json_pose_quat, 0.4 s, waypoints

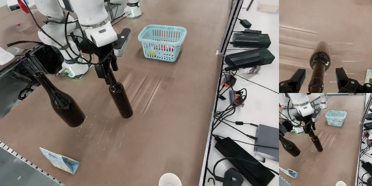R 552 -254 325, -1 1 -100, 19 -98 -1, 60. Camera 888 -614 742, -34 56 -75, 91 41 -11
{"arm": {"position": [0.552, -0.254, 0.325], "rotation": [0.005, -0.995, -0.095, 0.003], "gripper": 0.060}}

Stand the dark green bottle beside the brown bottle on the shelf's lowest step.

{"arm": {"position": [0.522, -0.288, 0.430], "rotation": [0.001, -0.995, -0.095, 0.001], "gripper": 0.063}}
